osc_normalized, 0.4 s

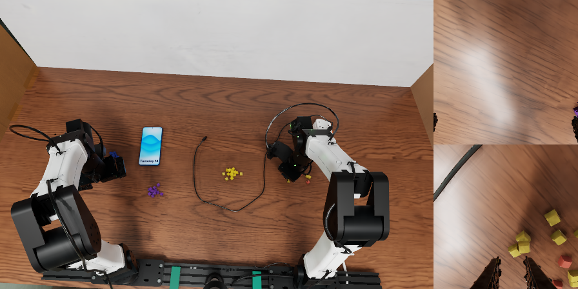R 321 -230 44, 0 2 -100, 73 -68 -1, 16. L 250 355 86, -1 -1 -100, 39 -92 0, 94. Camera -13 16 884, 46 0 -89, 5 -100 2

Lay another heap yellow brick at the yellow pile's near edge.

[-0.001, 0.000, -0.055, 0.010, 0.018, 0.008, 0.65, 0.000, 0.000, 0.000, 0.000, 0.000, 0.000, -0.99]
